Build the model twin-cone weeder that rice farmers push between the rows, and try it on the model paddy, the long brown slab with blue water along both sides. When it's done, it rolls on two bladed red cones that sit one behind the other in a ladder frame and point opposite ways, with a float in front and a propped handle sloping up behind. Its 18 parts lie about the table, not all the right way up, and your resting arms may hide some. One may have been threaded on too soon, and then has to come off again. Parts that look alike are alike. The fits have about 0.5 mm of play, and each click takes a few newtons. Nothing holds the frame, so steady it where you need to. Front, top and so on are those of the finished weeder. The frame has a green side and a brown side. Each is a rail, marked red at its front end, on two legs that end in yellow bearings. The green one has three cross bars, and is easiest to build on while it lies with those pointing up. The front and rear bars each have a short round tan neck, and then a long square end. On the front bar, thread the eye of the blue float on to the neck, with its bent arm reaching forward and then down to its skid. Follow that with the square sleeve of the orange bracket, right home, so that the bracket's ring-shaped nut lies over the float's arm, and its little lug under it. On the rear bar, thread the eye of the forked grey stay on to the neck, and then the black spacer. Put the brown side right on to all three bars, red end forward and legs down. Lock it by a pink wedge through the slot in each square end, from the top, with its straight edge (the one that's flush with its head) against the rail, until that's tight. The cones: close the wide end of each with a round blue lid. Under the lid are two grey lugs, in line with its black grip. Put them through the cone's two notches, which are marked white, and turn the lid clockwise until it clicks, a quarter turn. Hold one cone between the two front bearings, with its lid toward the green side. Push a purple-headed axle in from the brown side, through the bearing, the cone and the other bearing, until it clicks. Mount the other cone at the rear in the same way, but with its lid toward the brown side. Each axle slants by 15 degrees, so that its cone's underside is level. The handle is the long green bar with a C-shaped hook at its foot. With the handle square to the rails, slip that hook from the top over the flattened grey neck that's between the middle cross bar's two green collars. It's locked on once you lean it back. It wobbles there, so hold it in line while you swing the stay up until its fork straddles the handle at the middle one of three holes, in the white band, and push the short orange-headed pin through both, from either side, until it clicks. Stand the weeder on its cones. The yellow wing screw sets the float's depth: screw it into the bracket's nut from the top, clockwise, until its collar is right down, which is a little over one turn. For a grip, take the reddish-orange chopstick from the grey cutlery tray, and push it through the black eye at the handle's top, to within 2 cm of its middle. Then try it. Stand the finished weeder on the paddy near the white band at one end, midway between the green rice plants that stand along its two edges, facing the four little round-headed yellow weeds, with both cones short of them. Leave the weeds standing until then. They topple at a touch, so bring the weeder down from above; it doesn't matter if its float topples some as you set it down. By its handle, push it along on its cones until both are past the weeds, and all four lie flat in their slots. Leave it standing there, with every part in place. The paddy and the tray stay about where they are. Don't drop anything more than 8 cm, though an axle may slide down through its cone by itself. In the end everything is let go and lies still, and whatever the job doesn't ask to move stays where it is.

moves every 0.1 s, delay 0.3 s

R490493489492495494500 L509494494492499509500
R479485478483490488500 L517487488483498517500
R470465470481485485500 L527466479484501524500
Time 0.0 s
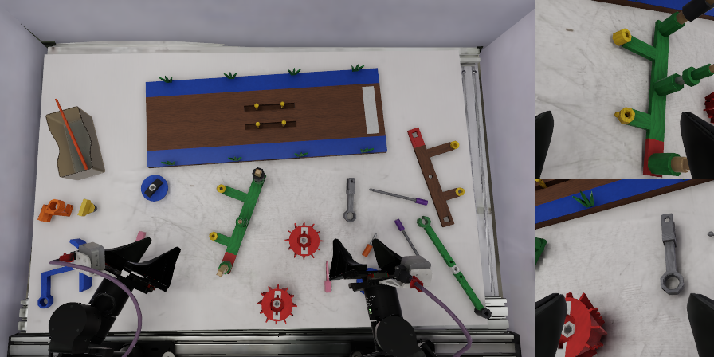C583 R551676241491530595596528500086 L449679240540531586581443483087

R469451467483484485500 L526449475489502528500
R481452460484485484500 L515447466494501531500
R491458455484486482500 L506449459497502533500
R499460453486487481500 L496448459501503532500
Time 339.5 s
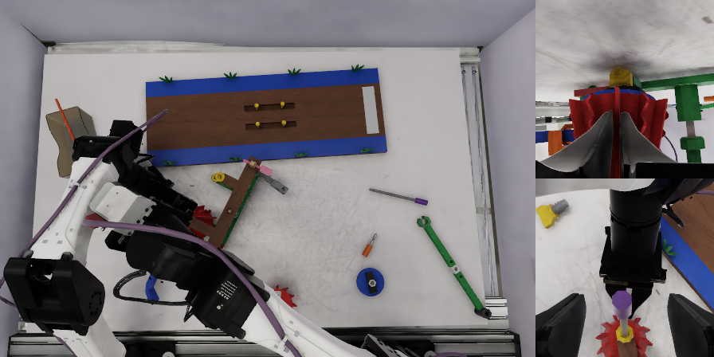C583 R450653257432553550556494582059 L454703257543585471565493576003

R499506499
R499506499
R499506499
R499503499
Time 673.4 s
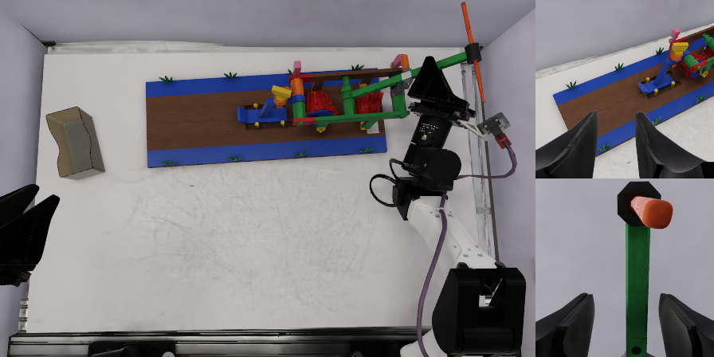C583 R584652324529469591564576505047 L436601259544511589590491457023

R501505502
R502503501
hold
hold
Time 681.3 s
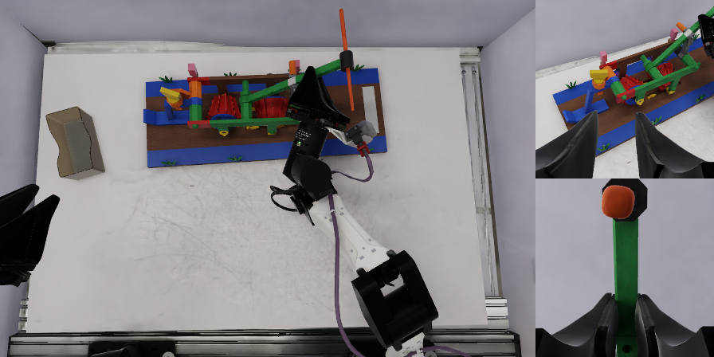C583 R525653320531470590564577503014 L436601259544511589590490457023

R469503499498499500490
R468503499
R468503499
R469503499
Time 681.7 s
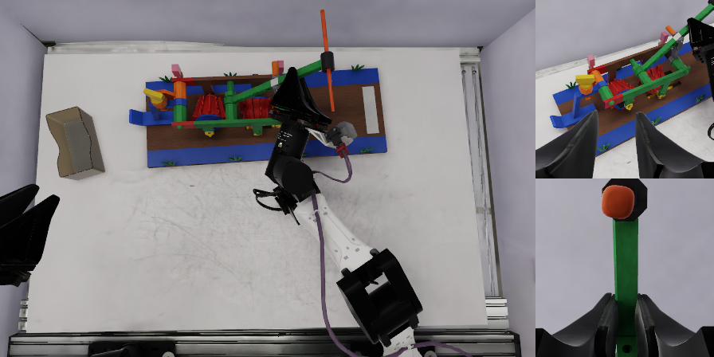C583 R517653320531470590564577504014 L436601259544511589590490457023

R472503499
R475503499
R483503500
R485503499
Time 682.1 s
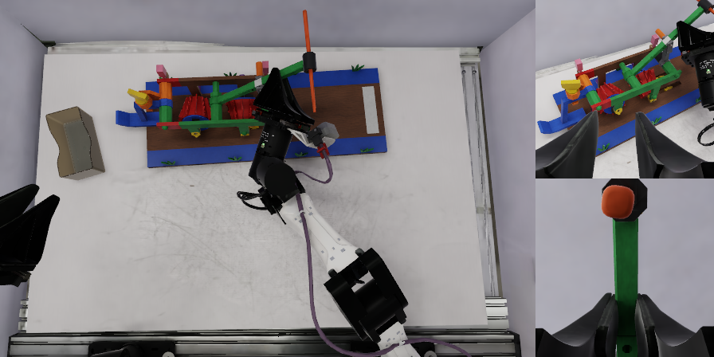C583 R509653319531470590564577504014 L436601259544511589590490457023

R485503499
R484502499
R482502499499498501490
R482502498
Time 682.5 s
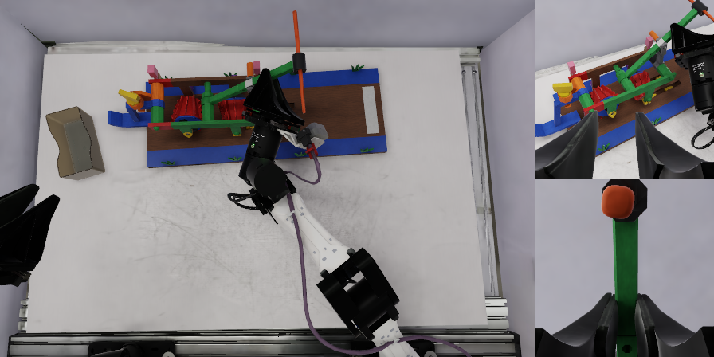C583 R506653319531470590564577503014 L436601259544511589590490457023

R484501498
R487501499
R487501498
R488501498499497500490
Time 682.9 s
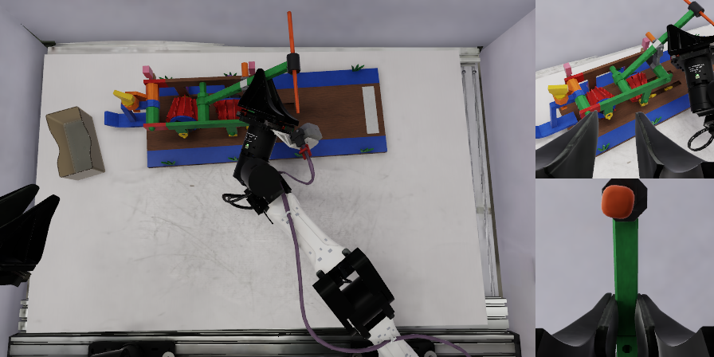C583 R504653319532471590564577503014 L436601259544511589590490457023

R489501498499497500490
R489501498500497500490
R489501498500497500490
R489501499499497500490
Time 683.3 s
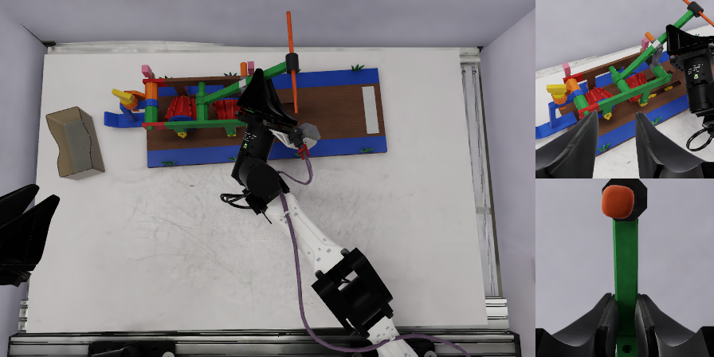C583 R503653319532471590564577502014 L436601259544511589590490457023

R490501499
R493502499
R495502500
R497501500
hold
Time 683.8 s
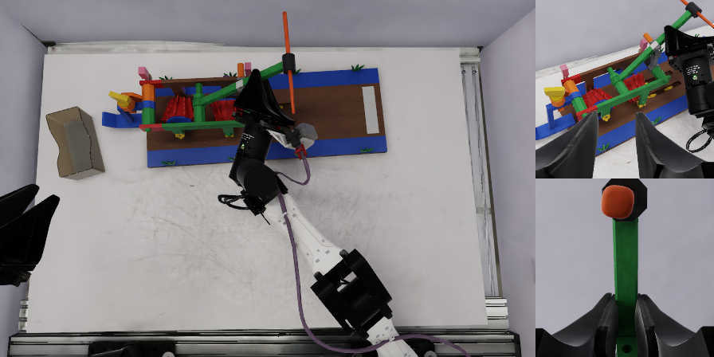C583 R501653319531472591564577503014 L436601259544511589590490457023

hold
hold
hold
R499501500500499500528
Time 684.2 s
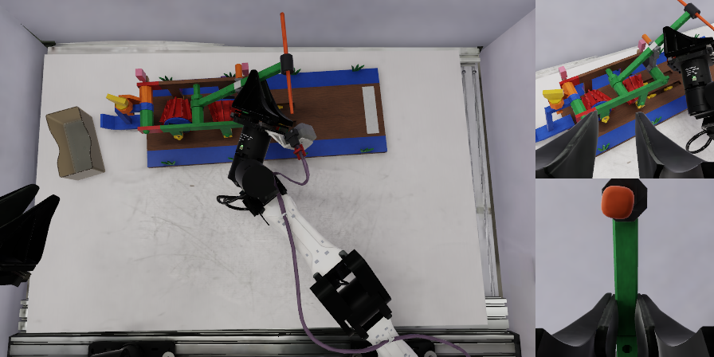C583 R501654319530472591563577503014 L436601259544511589590490457023

R500500500500500500528
R500500500500500500526
R505501501
R509501503
R510501503
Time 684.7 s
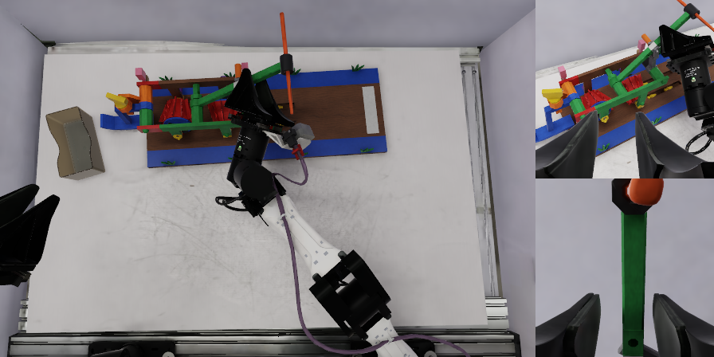C583 R498653318527471592564577505040 L436601259544511589590490457023

R508501502
R506501501
R506501500
R507500488501503501500
R507500476502504502500
R505502466502503502500
R503494463503503502500
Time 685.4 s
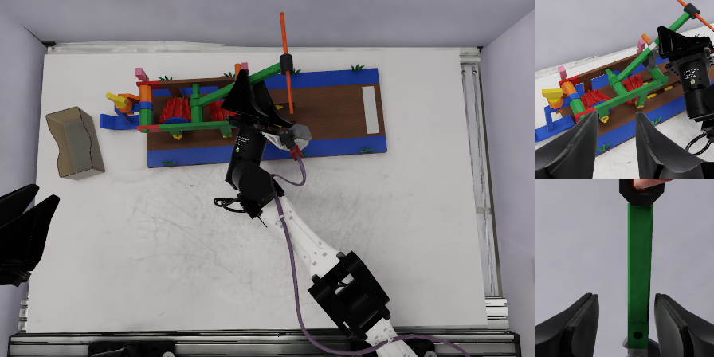C583 R498654318528471592563577505040 L436601259544511589590490457023

R498484462503501502500
R498483466
R501482474
R502476479503501503500
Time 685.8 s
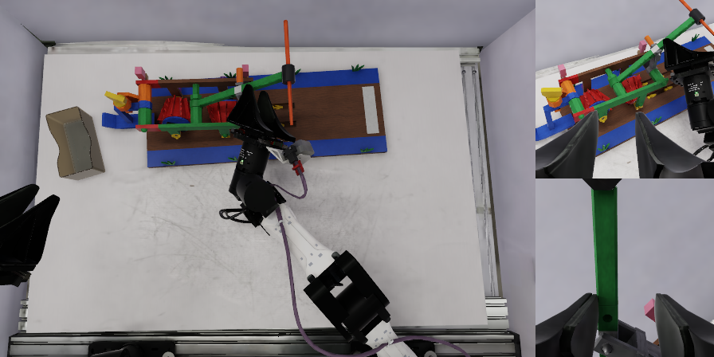C583 R499660310530472591563577504041 L436601259544511589590490457023

R502472481504501503500
R500473481504500503500
R498474480503499502500
R497476481503499502500
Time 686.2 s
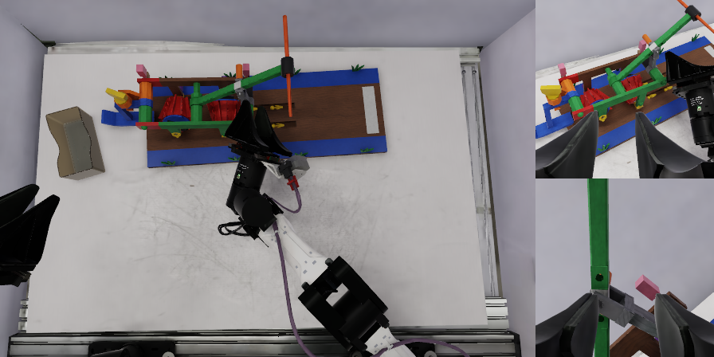C583 R499663306530473591565576501041 L436601259544511589590490457023

R498477481
R498475483503499502500
R500476485503500502500
R501475488503500502500
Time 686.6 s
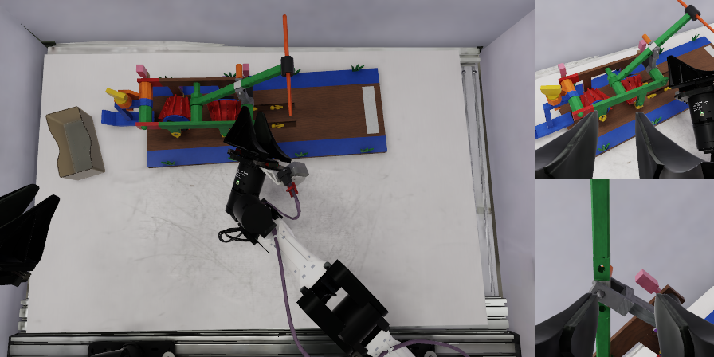C583 R498663303530473592565576501041 L436601259544511589590490457023

R501473490503500502500
R501473490503499502500
R501474490503499502500
R501475491503499502500
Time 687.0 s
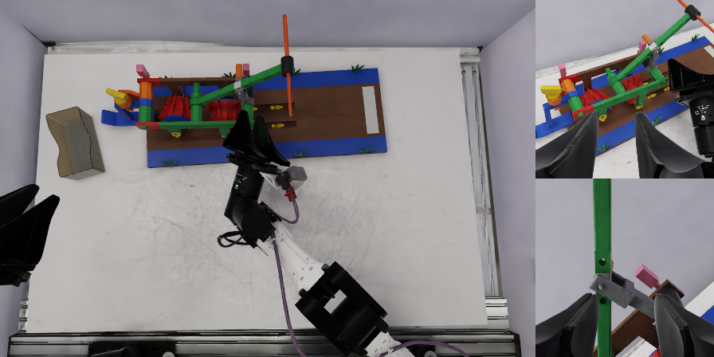C583 R498664302530473592565576501041 L436601259544511589590490457023

R499482494502500502500
R499494498
R499505501
R500508502
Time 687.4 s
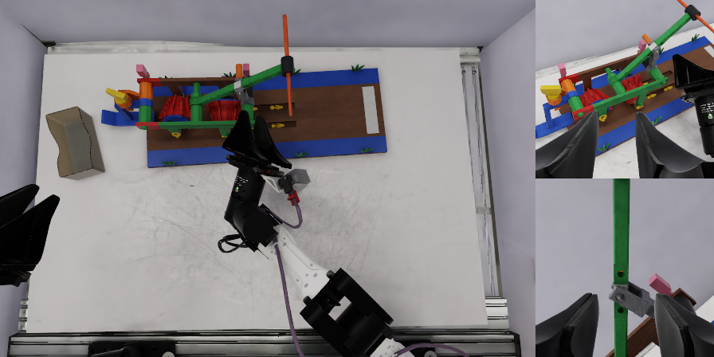C583 R498656299530471591563578504041 L436601259544511589590490457023

R500508502
R499507502
R499507502
R499507502
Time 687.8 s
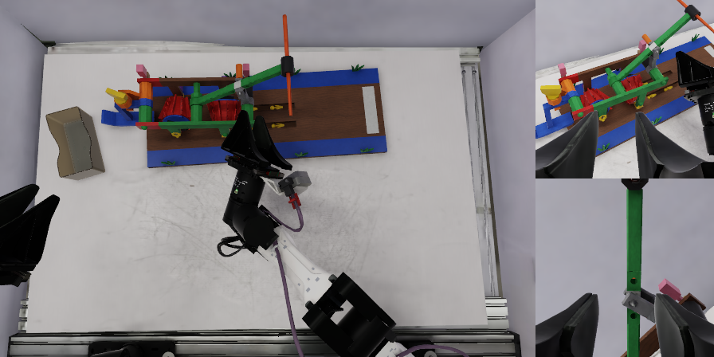C583 R498655299530471591563578504041 L436601259544511589590490457023

R499507502
R499507502
R499507502
R499506502
R499506502
R499505502
R500505502
R500502501
hold
R500498500
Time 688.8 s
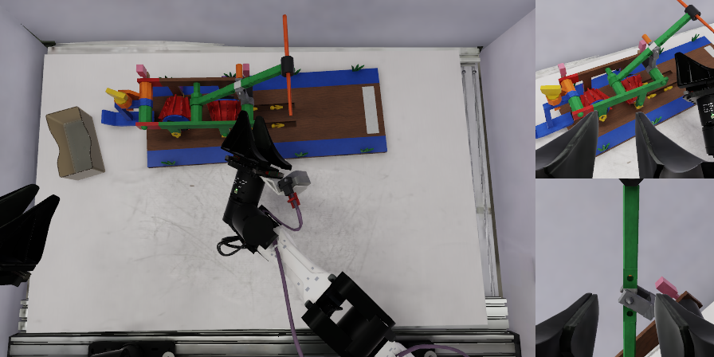C583 R498656299530472591563577503041 L436601259544511589590490457023

R500498500
R500498500
R500498500
R500498500
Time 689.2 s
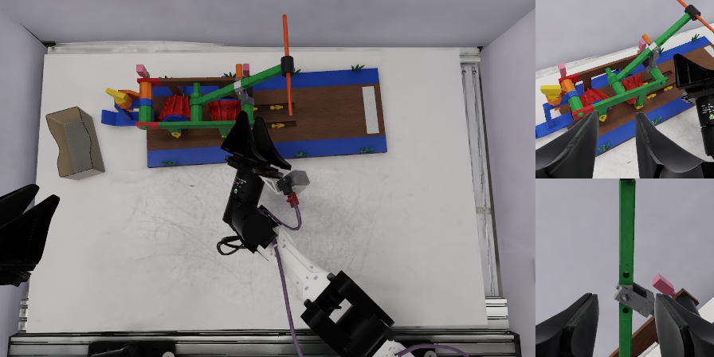C583 R498657299530472591564577503041 L436601259544511589590490457023

R500497500
R500498500
R500498500
R500498500
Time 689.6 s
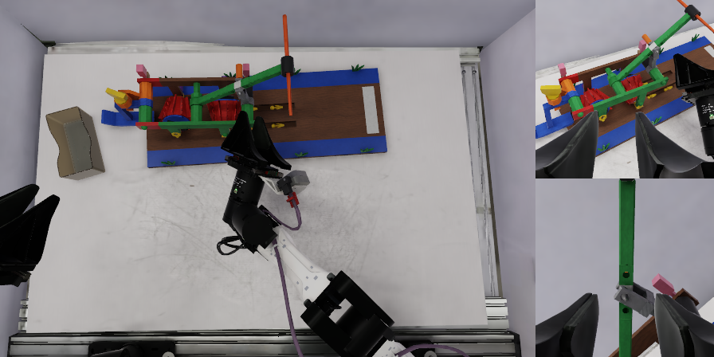C583 R498657299530472591564577503041 L436601259544511589590490457023

R500498500
hold
hold
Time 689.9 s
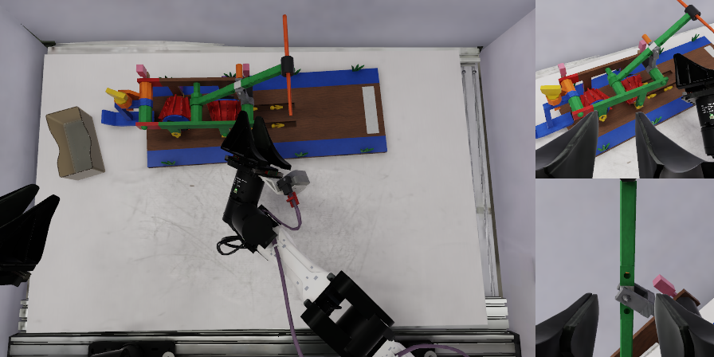C583 R498657299530472591564577503041 L436601259544511589590490457023

done
